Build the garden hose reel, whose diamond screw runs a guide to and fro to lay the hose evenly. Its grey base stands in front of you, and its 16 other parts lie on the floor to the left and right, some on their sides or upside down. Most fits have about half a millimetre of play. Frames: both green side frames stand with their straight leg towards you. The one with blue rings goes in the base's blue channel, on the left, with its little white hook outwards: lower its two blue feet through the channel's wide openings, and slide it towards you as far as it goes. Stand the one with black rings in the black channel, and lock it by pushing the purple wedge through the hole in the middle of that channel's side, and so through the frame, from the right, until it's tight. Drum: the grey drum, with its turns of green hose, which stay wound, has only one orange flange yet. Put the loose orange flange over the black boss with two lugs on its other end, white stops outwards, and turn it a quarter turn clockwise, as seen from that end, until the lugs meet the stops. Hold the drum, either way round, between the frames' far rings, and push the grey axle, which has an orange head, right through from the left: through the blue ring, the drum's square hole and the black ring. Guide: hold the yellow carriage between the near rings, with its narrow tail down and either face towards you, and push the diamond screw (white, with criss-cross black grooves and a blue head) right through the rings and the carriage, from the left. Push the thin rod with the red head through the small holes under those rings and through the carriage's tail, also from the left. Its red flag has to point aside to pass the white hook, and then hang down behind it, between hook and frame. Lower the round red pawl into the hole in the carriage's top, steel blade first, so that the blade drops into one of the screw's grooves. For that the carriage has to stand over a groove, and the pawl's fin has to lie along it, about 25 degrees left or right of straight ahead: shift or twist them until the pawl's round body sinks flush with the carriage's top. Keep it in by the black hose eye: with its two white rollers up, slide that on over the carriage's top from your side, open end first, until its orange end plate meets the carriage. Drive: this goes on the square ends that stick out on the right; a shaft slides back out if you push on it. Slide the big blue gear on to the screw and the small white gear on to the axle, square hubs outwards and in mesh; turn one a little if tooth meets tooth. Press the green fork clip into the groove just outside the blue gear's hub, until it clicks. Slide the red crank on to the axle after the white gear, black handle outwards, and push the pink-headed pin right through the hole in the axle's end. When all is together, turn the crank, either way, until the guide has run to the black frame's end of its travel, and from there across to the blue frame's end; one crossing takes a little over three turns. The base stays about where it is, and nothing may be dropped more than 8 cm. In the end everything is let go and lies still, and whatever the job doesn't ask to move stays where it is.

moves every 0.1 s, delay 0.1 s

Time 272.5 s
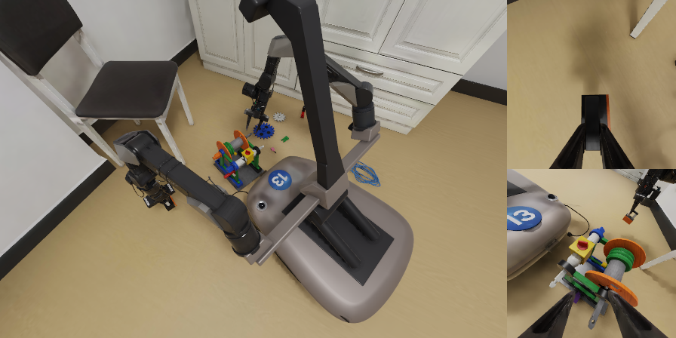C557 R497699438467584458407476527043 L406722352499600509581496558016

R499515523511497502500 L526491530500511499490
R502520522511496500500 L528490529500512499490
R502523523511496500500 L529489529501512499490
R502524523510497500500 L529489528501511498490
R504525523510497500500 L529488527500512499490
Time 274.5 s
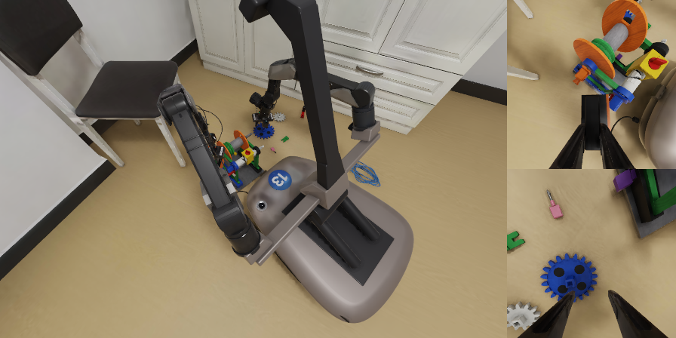C557 R511740485482596521404487477043 L461696390509599509598492483016

R518519519508497494500 L536481508503514500490
R517516517507498495500 L534483506503513499490
R512516511505498496500 L535487506503514500490
R508516507503499498500 L537491505503516501490
R504513503 L532495503502513500490
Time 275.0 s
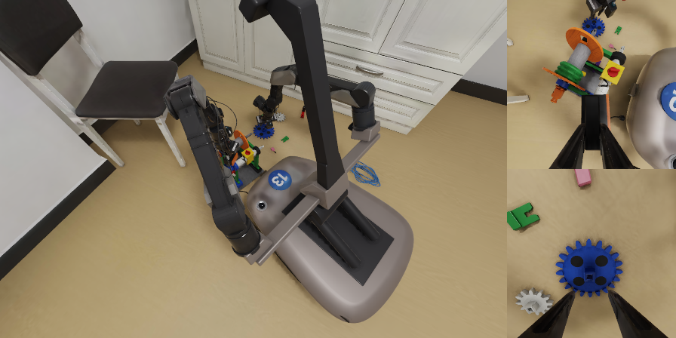C557 R518748493488594531404497472043 L478689393511599510591494458016

R503507500 L532501503503512499490
R500502500 L535507502503515500490
R498499500 L532508499502513500490
R497499500 L532511497502512500490
R498499500 L534515497502514501490
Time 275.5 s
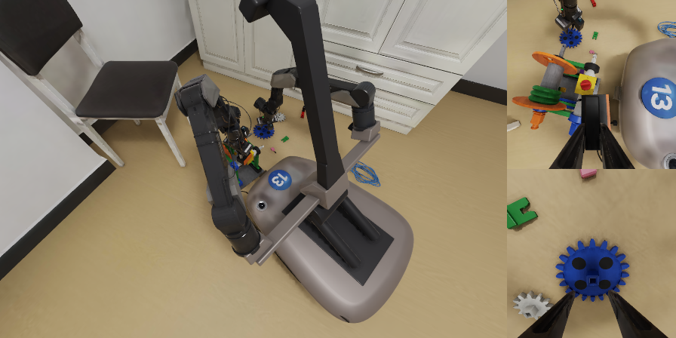C557 R519749493488594532404497472043 L490691394512598513582497442016

L532513497502512500490
L531514495501512500490
L527514496502512501490
L526512498502511500490
L517508496500507500490
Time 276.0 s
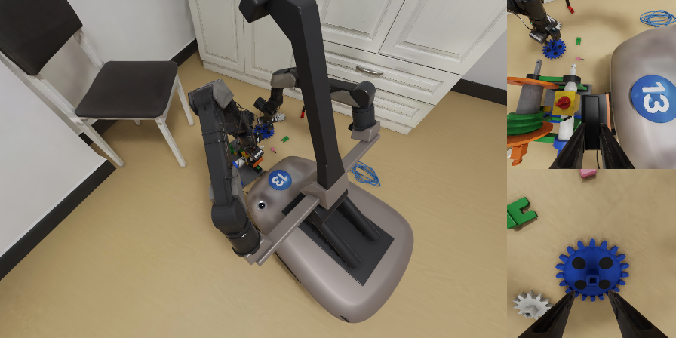C557 R519749493488594532404497472043 L502697393514598515569501427016

L504504502
L496501508
L494501511
L494501509
L496501507
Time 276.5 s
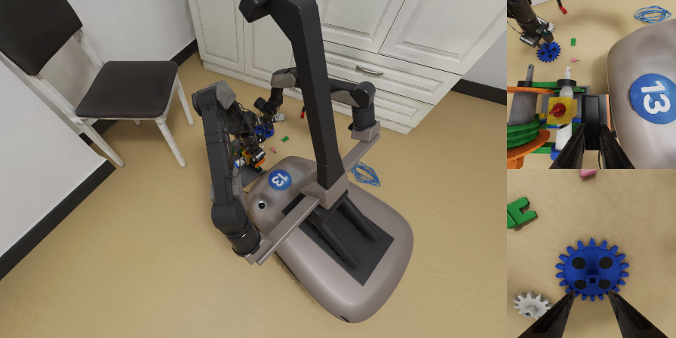C557 R519749493488594532404497472043 L502698396514598514566501425016

L497502506
L497503506
L496503506
L497503504
L499502502
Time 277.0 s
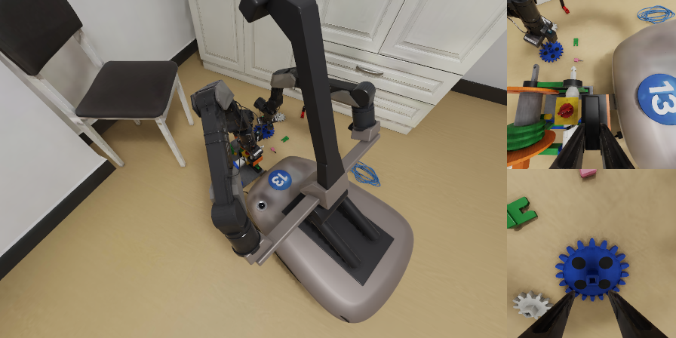C557 R519749493488594532404497472043 L500698398514598514567501425016

hold
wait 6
L500500502499501500490
L499501503
L498502504499501500490
L497503503
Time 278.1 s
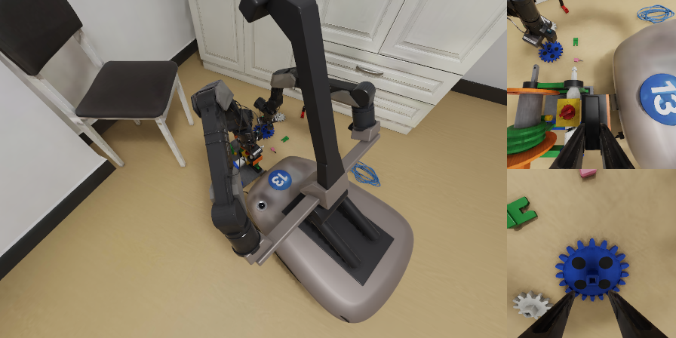C557 R519749493488594532404497472043 L500699399515598512565500424016

L497502503
L497501503
L497500502
L497500503
L496500504
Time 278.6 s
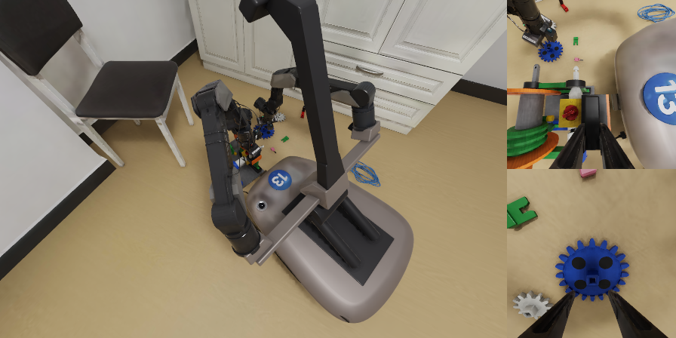C557 R519749493488594532404497472043 L498699400515598512565500424016

L495500505
L496501504
L495501505
L495500506
L495500505
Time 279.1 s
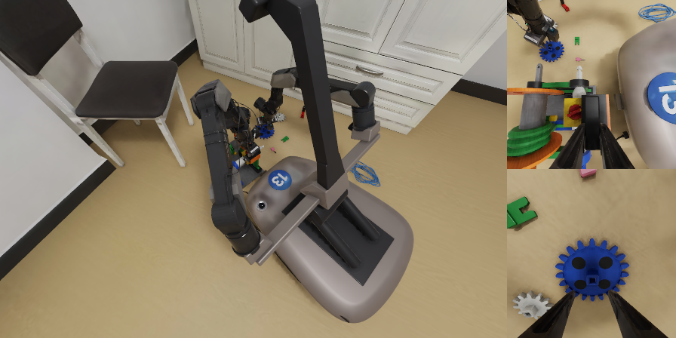C557 R519749493488594532404497472043 L497699403515598512565500424016

L496500504
L495500505
L496500504
L496501505
L495500505
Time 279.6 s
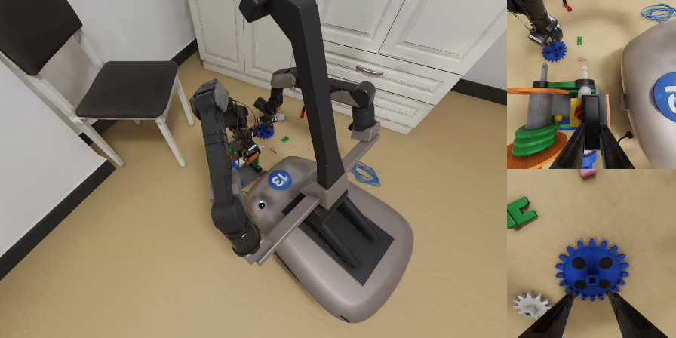C557 R519749493488594532404497472043 L495699404514598512565499424016

L495500505
L495500504
L495500506
L495501505
L495501505
